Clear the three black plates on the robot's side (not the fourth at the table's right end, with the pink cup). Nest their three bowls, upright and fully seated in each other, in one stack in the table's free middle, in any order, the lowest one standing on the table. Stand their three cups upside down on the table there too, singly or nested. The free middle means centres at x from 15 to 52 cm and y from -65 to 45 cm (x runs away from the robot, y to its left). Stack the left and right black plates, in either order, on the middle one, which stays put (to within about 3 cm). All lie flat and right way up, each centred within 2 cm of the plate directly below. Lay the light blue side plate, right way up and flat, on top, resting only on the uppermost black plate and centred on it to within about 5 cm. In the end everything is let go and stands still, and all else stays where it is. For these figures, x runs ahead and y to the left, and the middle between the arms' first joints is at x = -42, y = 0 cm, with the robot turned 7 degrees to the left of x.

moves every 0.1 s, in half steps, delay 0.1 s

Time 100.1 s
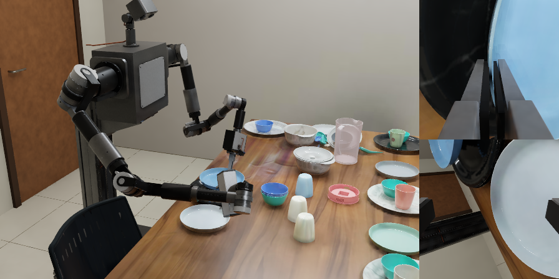C520 R510700633477554581515584448070e441667589 L524711718480591462457458420002e496689810

L498526501
L500524500
L500524500
L500524500
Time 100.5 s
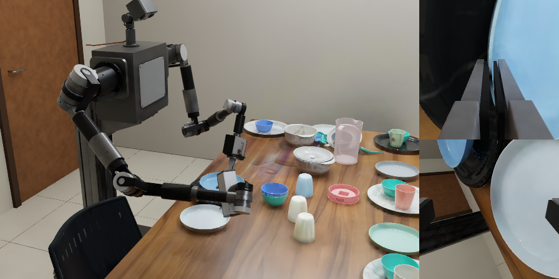C520 R510700633477554581515584448070e441667589 L525716718480591462457458420002e494690811

L498524501
L498524501
L499516503500500500514
L499504503500500500513
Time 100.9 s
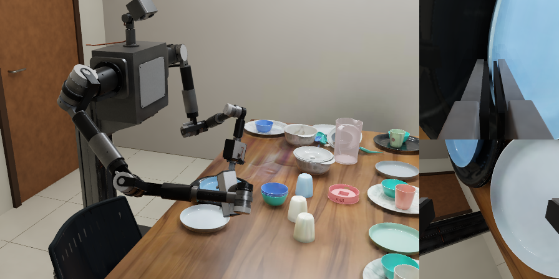C520 R510700633477554581515584448070e441667589 L524721718480591463457458420007e493690813

hold
hold
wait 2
L503490503
L505478509
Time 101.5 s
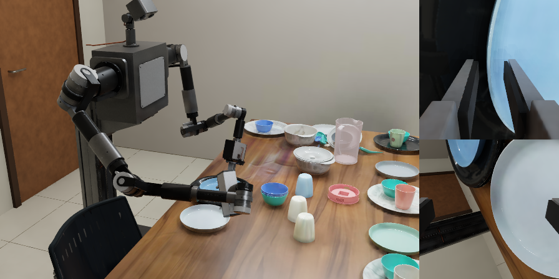C520 R510700633477554581515584448070e441667589 L524722719480591463457458420015e493690813

L502486506
L504486505
L505478509
L504486505
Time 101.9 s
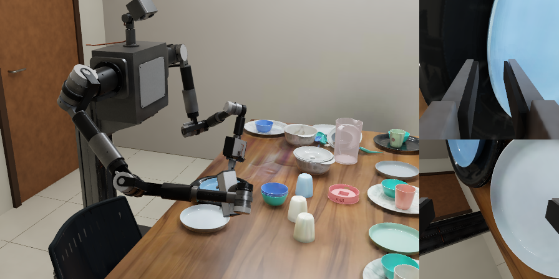C520 R510700633477554581515584448070e441667589 L525718720480591463457458420015e494690813

L503484501
L500476500
L502484499
L502484499500498500540
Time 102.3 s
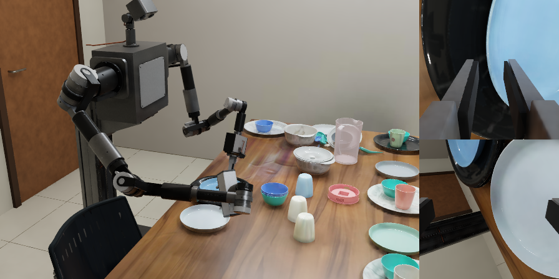C520 R510700633477554581515584448070e441667589 L525714721480591463457458420015e496689812

L499476498500500500540
L499484498500500500529
L500494500500500500515
hold
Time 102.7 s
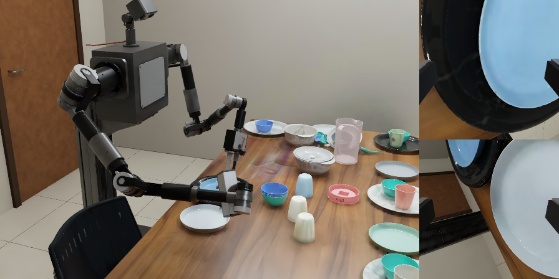C520 R510700633477554581515584448070e441667589 L525711721480591463457458420068e497689811

hold
hold
L526504518501500497500e511496513
L588506569503502497500e542482544
L652494624504500494500e572464577
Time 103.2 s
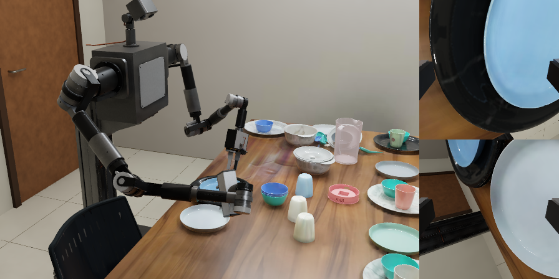C520 R510700633477554581515584448070e441667589 L530711724481591463456458420070e499687814

L684470652502498489500e581450593
L671450647498496488500e571446586
L615456600496496491500e546460559
L546480542e518484525
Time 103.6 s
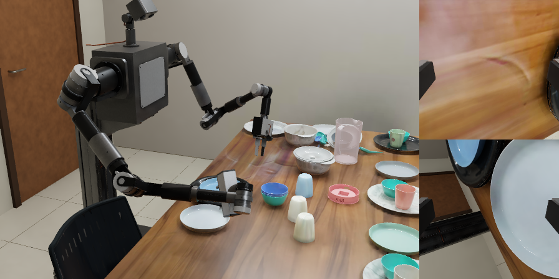C520 R510700633477554581515584448070e441667589 L563704753487592463454461420070e513679830

L507496508
hold
hold
hold
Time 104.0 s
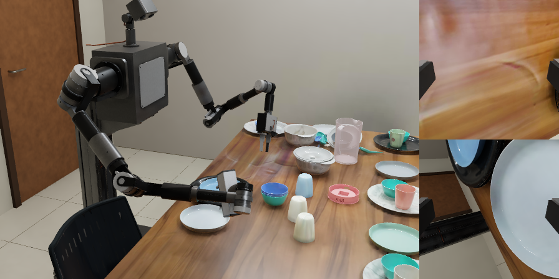C520 R510700633477554581515584448070e441667589 L567703756489592463454462420070e515677832

hold
hold
hold
hold
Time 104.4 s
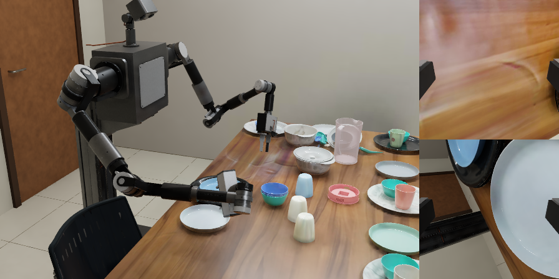C520 R510700633477554581515584448070e441667589 L567703756489592463454462420070e515677832

hold
hold
hold
hold
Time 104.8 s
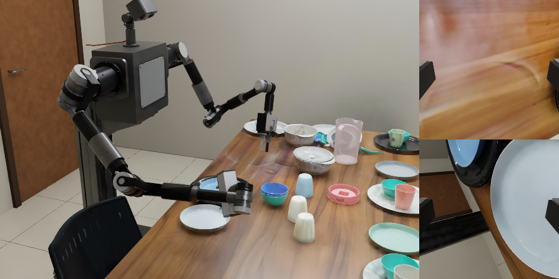C520 R510700633477554581515584448070e441667589 L567703756489592463454462420070e515677832

hold
hold
hold
hold
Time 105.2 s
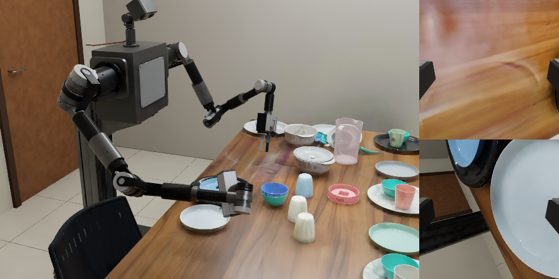C520 R510700633477554581515584448070e441667589 L567703756489592463454462420070e515677832

done
